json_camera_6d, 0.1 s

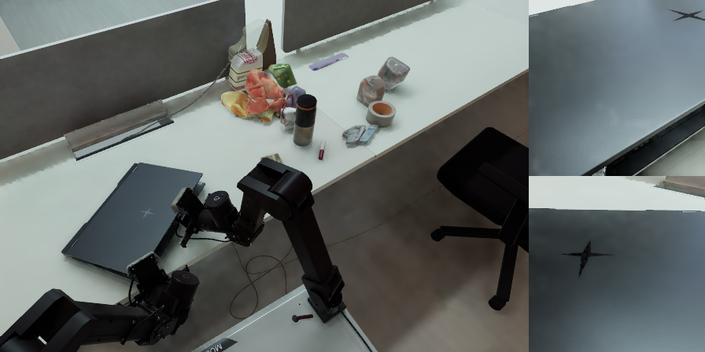R -252 117 966, -90 -4 43, 34 -70 63, 0. L -303 251 872, -58 -30 76, 78 -46 42, 0. Camera 852, 0 -65 -76
{"right": {"position": [-0.252, 0.117, 0.966], "rotation": [-0.278, -0.710, -0.647, 0.337, -0.703, 0.626], "gripper": 0.000}, "left": {"position": [-0.303, 0.251, 0.872], "rotation": [-0.227, -0.835, -0.501, 0.781, -0.464, 0.419], "gripper": 0.000}}

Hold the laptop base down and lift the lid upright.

{"right": {"position": [-0.256, 0.094, 0.943], "rotation": [-0.222, -0.704, -0.674, 0.351, -0.703, 0.619], "gripper": 0.000}, "left": {"position": [-0.296, 0.260, 0.883], "rotation": [-0.249, -0.848, -0.468, 0.792, -0.456, 0.406], "gripper": 0.000}}
